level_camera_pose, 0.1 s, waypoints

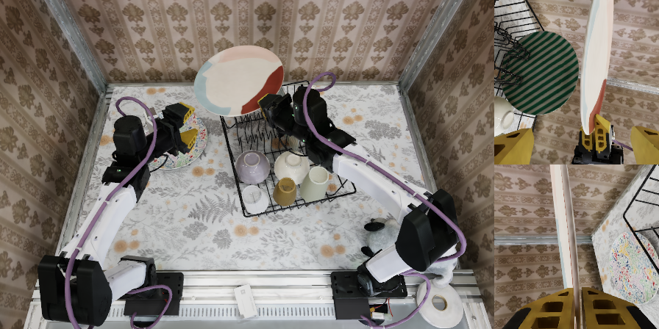R 37 679 565, -59 30 75, 29 94 -15, 2. L -145 694 519, 65 19 74, 0 -97 25, 63. Camera 992, 0 87 49, 100 0 0
R509670391441530575529594485002 L464674380565519574500403525063

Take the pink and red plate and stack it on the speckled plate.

R510670391440531574530594485000 L464674380565518574501403524064
